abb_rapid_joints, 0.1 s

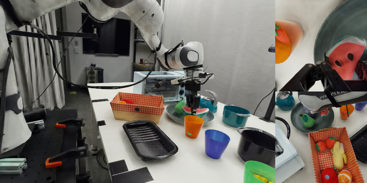R joints 14 58 -11 -71 -4 125 35, 730 34 58, -5 -22 -97, 42 88 -22, 44. Camera 212 -474 347, 37 89 -27, 93 -37 5
MoveAbsJ [13.8,57.8,-11.1,-71.4,-3.6,125.0,35.2], vmax, fine, tool0;
g_MoveTo 44.4;

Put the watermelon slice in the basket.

MoveAbsJ [14.1,50.3,-11.1,-75.4,-4.0,121.2,34.1], vmax, fine, tool0;
g_MoveTo 4.5;
